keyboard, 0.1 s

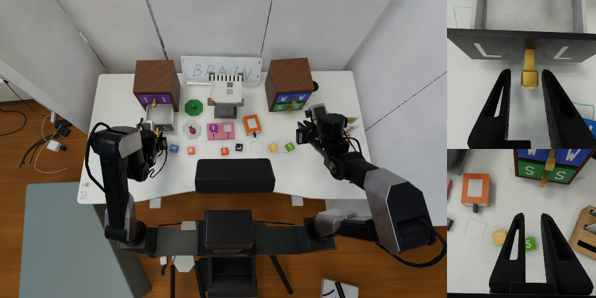R 267 758 342, -17 64 75, 97 0 23, 20. L -276 932 372, -2 63 77, 100 -1 3, 34. Camera 983, 0 95 32, 100 0 0

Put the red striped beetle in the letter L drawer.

L> a1 r8 s2
